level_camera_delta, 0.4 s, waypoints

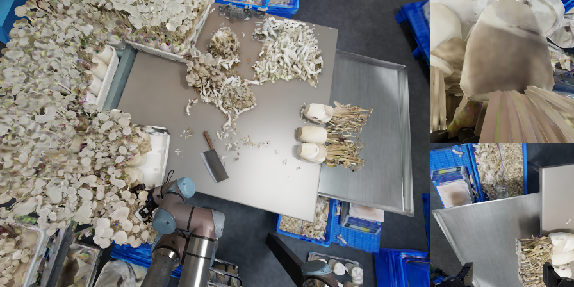R 687 598 -247, 20 87 45, -92 1 38, 87. L -372 799 -126, -86 42 -28, 31 -1 -95, 68. Camera 1026, -1 98 18, 100 1 0

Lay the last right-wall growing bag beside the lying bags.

L521423547500532500460
